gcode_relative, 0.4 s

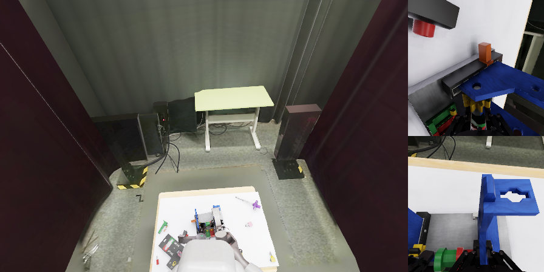R 425 -72 77, 71 8 -70, 11 -99 0, 10. L 393 10 62, 70 -13 -70, 71 9 70, 20. Camera -55 -9 1386, 71 -2 -71, -6 -100 -3

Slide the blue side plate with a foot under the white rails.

T1 G91 G1 X0.5 Y-1.2 Z0.1 A-0.3 B-0.1 C-0.1 S0.0
T2 G91 G1 X0.1 Y0.4 Z0.0 A-0.1 B0.0 C-0.1 S0.0
